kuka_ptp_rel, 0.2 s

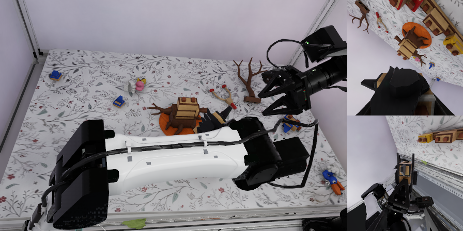R joints 29 94 94 -70 -58 47, 240 -118 302, -20 85 -49, -27 -53 -80, 53. L joints -82 116 110 -74 -52 62, 188 4 235, 80 -2 -60, -39 75 -54, 63. Camera -122 206 699, 62 -18 -77, -10 -98 15

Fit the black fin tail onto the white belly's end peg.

R: PTP_REL {A1 0.00, A2 0.05, A3 0.06, A4 -0.07, A5 -0.06, A6 0.33}
R: GRIP(53.7)
L: PTP_REL {A1 1.87, A2 -0.79, A3 -1.21, A4 0.42, A5 2.70, A6 -6.52}
L: GRIP(50.6)
